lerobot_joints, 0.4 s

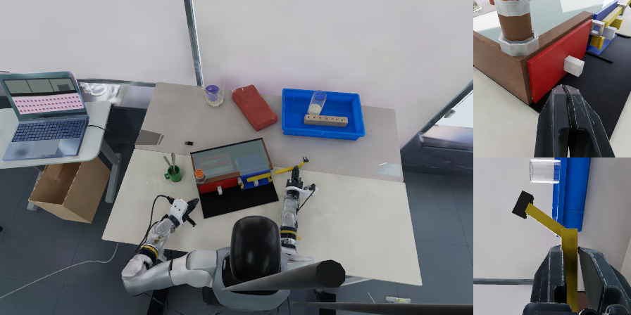R joints -24 5 -13 18 78 -5 0, 418 -176 66, 98 -16 -6, -7 -5 -100, 12. L joints 26 75 -11 -11 -59 -26 -21, 248 203 90, 80 -55 -25, -57 -82 -1, 0. Camera -101 41 1093, 48 2 -88, 7 -100 1
{"right_j1.pos": -23.8, "right_j2.pos": 4.9, "right_j3.pos": -13.2, "right_j4.pos": 18.2, "right_j5.pos": 78.4, "right_j6.pos": -5.4, "right_j7.pos": -0.4, "right_grip.pos": 14, "left_j1.pos": 25.9, "left_j2.pos": 75.3, "left_j3.pos": -10.9, "left_j4.pos": -11.5, "left_j5.pos": -59.0, "left_j6.pos": -25.6, "left_j7.pos": -21.3, "left_grip.pos": 0}

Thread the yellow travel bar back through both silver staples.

{"right_j1.pos": -22.2, "right_j2.pos": 5.4, "right_j3.pos": -9.3, "right_j4.pos": 16.9, "right_j5.pos": 80.3, "right_j6.pos": -8.3, "right_j7.pos": -1.3, "right_grip.pos": 9, "left_j1.pos": 25.9, "left_j2.pos": 75.3, "left_j3.pos": -10.9, "left_j4.pos": -11.5, "left_j5.pos": -59.0, "left_j6.pos": -25.6, "left_j7.pos": -21.3, "left_grip.pos": 0}
